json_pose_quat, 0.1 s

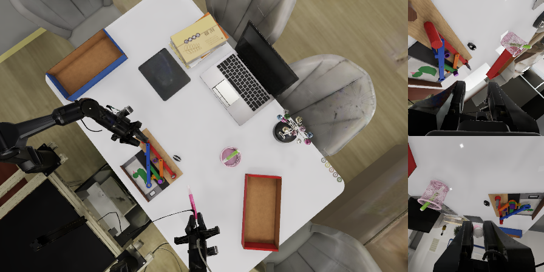R 369 -294 171, 40 57 -71, -91 35 -23, 12. L 387 56 164, 18 -77 -61, 74 -30 60, 30. Camera 533 -142 1063, 6 7 -100, 77 -64 0
{"right": {"position": [0.369, -0.294, 0.171], "rotation": [0.361, -0.556, 0.740, 0.117], "gripper": 0.012}, "left": {"position": [0.387, 0.056, 0.164], "rotation": [0.428, 0.799, 0.411, -0.104], "gripper": 0.030}}

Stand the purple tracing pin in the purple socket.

{"right": {"position": [0.366, -0.328, 0.134], "rotation": [0.281, -0.487, 0.819, 0.115], "gripper": 0.009}, "left": {"position": [0.390, 0.059, 0.154], "rotation": [0.395, 0.862, 0.317, -0.033]}}
